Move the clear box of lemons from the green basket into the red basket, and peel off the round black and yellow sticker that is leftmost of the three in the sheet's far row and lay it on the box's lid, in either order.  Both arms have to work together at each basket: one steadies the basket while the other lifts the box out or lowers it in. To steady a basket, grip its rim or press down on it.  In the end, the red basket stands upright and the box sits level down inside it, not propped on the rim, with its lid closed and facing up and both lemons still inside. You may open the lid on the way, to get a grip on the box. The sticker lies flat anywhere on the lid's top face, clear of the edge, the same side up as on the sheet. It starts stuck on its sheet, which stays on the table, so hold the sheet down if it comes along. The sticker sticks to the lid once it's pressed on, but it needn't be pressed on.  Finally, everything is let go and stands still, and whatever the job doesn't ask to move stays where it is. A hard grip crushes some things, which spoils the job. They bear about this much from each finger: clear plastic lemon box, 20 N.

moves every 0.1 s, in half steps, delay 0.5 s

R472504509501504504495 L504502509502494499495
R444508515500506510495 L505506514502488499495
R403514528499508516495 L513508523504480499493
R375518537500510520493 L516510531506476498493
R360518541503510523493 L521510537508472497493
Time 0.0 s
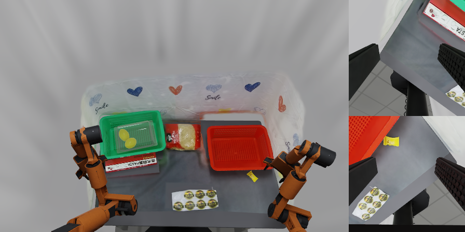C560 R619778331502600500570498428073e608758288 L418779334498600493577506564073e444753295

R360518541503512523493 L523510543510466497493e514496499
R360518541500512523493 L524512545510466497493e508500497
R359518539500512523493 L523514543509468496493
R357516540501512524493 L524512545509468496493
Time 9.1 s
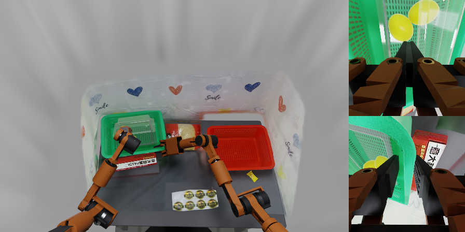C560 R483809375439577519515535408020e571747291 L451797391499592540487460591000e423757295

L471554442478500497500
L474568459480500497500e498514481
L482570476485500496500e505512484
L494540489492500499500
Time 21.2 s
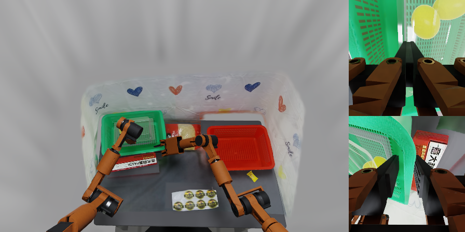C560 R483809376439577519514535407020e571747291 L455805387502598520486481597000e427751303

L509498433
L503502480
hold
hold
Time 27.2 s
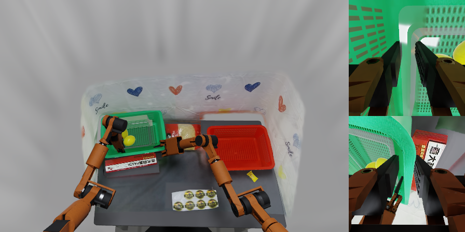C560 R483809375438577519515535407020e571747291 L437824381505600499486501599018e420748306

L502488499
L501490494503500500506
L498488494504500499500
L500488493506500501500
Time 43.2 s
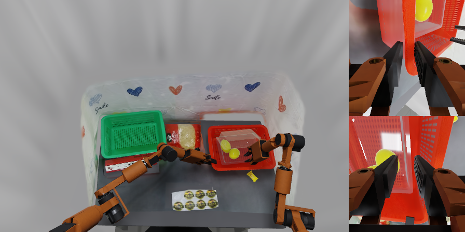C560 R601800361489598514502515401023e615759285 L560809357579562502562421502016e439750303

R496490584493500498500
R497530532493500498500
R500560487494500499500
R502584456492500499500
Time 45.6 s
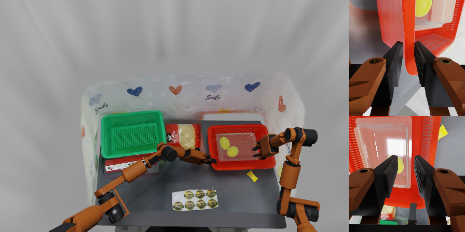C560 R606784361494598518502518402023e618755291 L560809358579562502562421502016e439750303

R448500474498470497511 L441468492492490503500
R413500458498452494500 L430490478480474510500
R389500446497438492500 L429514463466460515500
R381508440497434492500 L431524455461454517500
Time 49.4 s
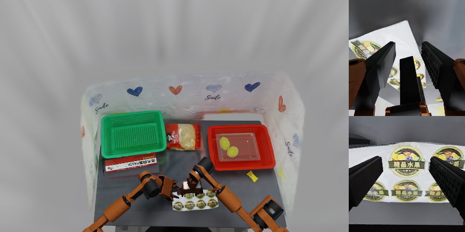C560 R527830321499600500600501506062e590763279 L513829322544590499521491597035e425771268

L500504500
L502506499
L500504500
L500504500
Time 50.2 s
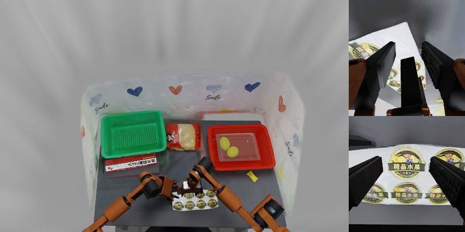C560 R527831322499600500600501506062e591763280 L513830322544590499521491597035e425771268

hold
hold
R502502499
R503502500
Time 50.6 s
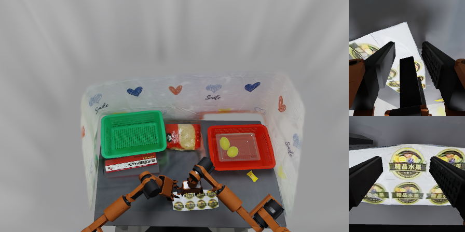C560 R527831322499600500600501506062e591763280 L514830323544590499521490597036e424771269

R504502499
R504502499
hold
R500502500
R500504500
R502506499
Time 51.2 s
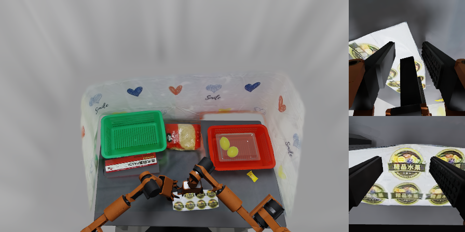C560 R527832322500600500600500506062e591763280 L514830323544590499521490597036e424771269

R500504500
R500504500
R500504500
R500506500e506498508
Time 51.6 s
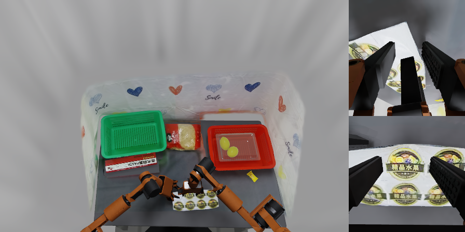C560 R528832322499600500600501506062e591763280 L514830323544590499521490597036e424771269

R500504500e507496510
R500504500
R500504500
R500500500
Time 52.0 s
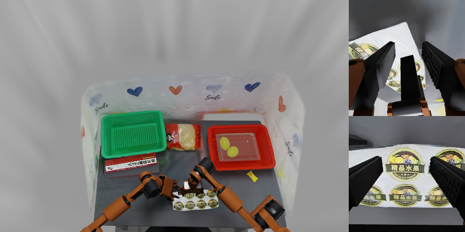C560 R528833322499600500600501505062e591763279 L514830323544590499521490597036e424771269

R500500500
hold
hold
hold
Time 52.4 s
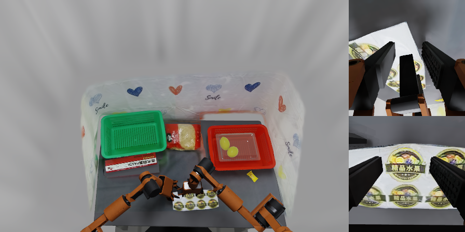C560 R528833321499600500600501506062e592763280 L514830323544590499521490597036e424771269

R500498500500500500495
R500494500500500500495
R500494500500500500495
R500496500500500500493
R500498500500500500493
R500498500500500500493
R500498500500500500493
R500500500500500500493
R500500500500500500493
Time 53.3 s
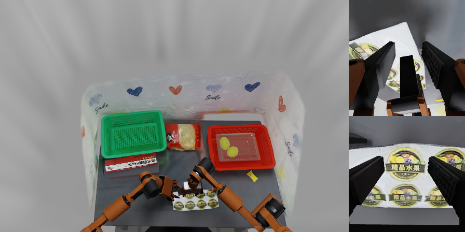C560 R528833321499600500600501506058e592763280 L514830323544590499521490597036e424771269

R500498500500500500495
R500494500500500500495
R501490502500500500507
R500486500
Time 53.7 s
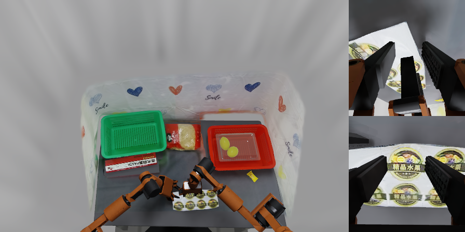C560 R527832321499600500600501506051e592763281 L514830323544590499521490597036e424771269

R500484500
R504464502
R506444505
R530432533
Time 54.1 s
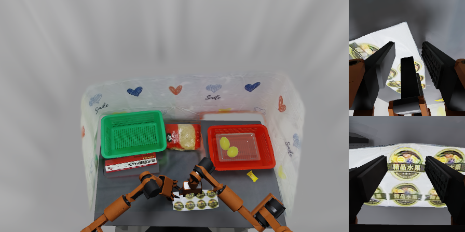C560 R528832321499600500600501506051e592763281 L514830323544590499521490597036e424771269

R555430556
R572428571 L497486500
R575426576 L497470500
R579430578 L498464517
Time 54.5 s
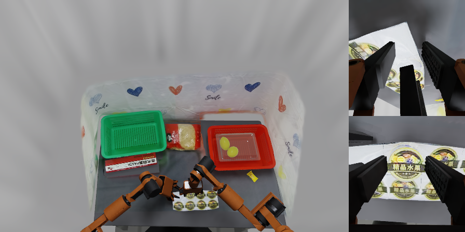C560 R528827321500600500600500506051e593762283 L514830323544590499521490597036e424771269

R579432578 L498462534
R582444581 L498468537
R584456584 L498476534
R588474586 L500486520
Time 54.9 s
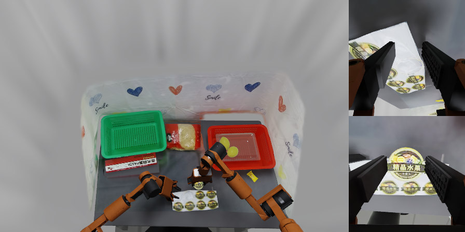C560 R540812332500600500600500506051e599756292 L513829322544590499521491597036e424770270

R592484588 L500496507
R593492590
R595496591e525466526
R582508578e512474519
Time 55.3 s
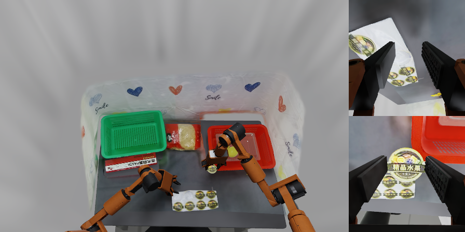C560 R557799349500600500600500507051e609748302 L513822328544590499522491597036e425769275

R567518565
R545534546
R530548530
R518550517
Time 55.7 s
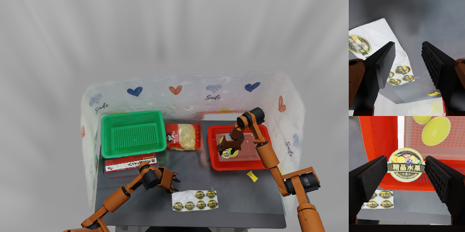C560 R576797368500600500600500507051e618740309 L513821330544590499522490597036e425768277

R511544512e484512492
R505524504e485510494 Le490498507
R499508498 Le490498507
hold
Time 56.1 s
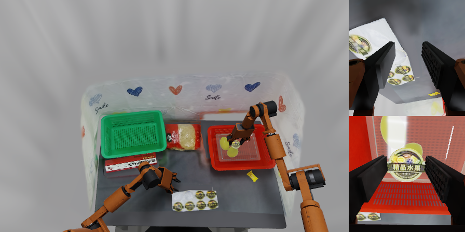C560 R589802380499600500600501506051e620736312 L513821330544590499522490597036e425768277

hold
hold
hold
R500504500
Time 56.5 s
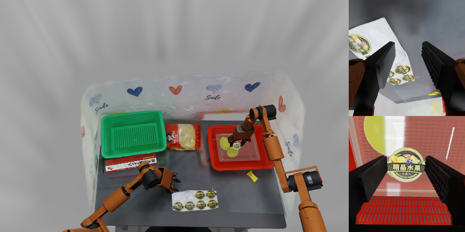C560 R592810382500600500600500506051e618738311 L513821330544590499521491597036e425768277

R500504500
hold
R500504500
R500506500
R500506500e485506496
Re484506495
R497504500
R500500500
R500500500
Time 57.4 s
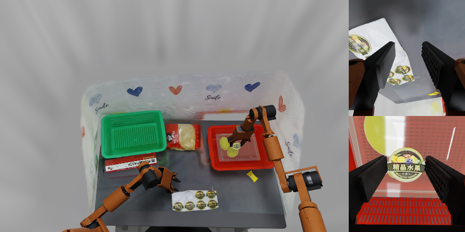C560 R592810382500600500600500506051e618738311 L513821330544590499521491597036e424768278

hold
hold
R500498500500500500514
R500498500500500500513
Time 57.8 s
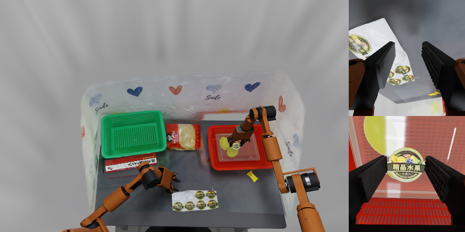C560 R591810382500600500600500506051e616739310 L513821330544590499521491597036e424768278

R500488500500500500510
R500476500
R493454498
R486436495
R464424482e474494505
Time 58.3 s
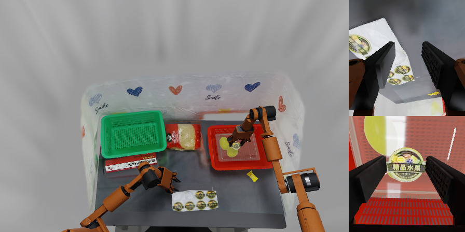C560 R591810382500600500600500506057e616739310 L513821330544590499521491597036e424768278

R444420470e460498503
R448440474
R465460484
R482480493
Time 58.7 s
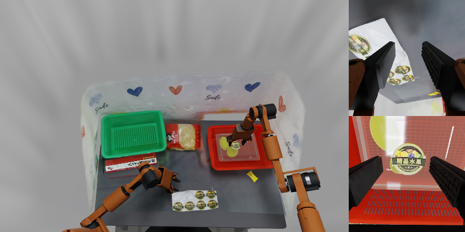C560 R590804381500600500600500506062e615738311 L513821330544590499521491597036e424768278

R494494499
hold
hold
hold
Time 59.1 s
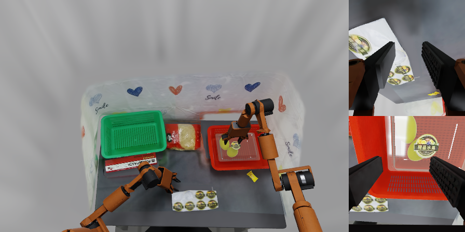C560 R580791376500600500600500507062e610737312 L513821330544590499521491597036e424768278

hold
hold
hold
hold
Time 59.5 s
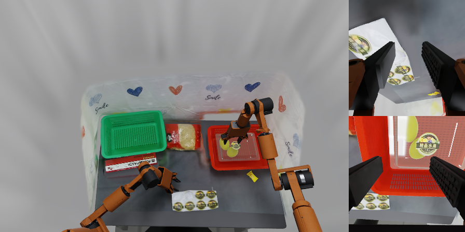C560 R580789376500600500600500506062e610736312 L513821330544590499521491597036e424768278

hold
hold
hold
hold
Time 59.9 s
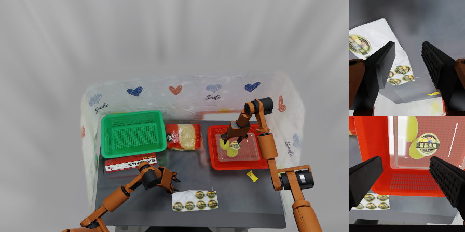C560 R580789376500600500600500506062e610736312 L513821330544590499521491597036e424768278

hold
hold
hold
hold
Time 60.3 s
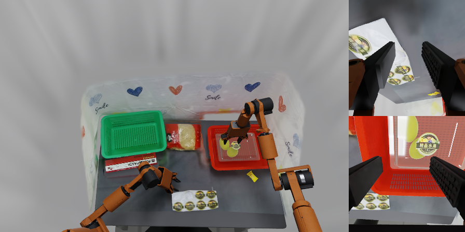C560 R580789376500600500600500506062e610736312 L513821330544590499521491597036e424768278

done
